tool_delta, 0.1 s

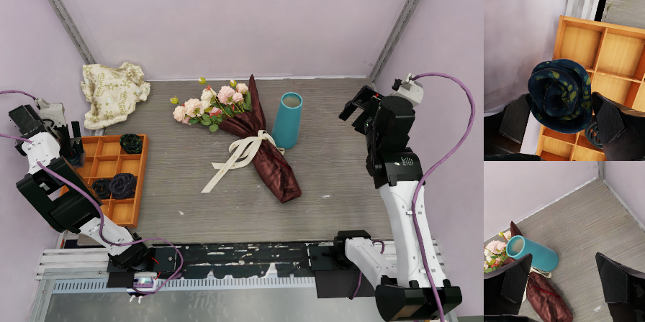R 313 610 496, 21 28 94, 90 32 -30, 86. L -582 815 510, -28 77 58, 96 16 24, 76. Camera 953, -1 87 49, 100 1 0

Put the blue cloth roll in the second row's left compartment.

R500500500500500500500 L463497471496499503460
